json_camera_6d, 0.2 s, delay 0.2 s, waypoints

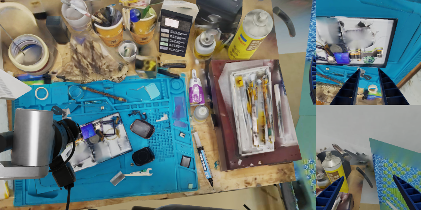R 377 -96 812, -16 -90 41, 99 -17 1, 102. L -246 75 978, -8 3 100, -91 40 -8, 36. Camera 1027, 0 -19 -98
{"right": {"position": [0.377, -0.096, 0.812], "rotation": [-0.066, -0.410, -0.910, 0.985, -0.171, 0.006], "gripper": 0.102}, "left": {"position": [-0.246, 0.075, 0.978], "rotation": [0.402, 0.916, 0.007, -0.913, 0.401, -0.080], "gripper": 0.036}}

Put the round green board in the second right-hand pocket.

{"right": {"position": [0.377, -0.096, 0.812], "rotation": [-0.066, -0.410, -0.910, 0.985, -0.171, 0.006], "gripper": 0.102}, "left": {"position": [-0.244, 0.082, 0.996], "rotation": [0.408, 0.913, 0.004, -0.910, 0.407, -0.080], "gripper": 0.036}}
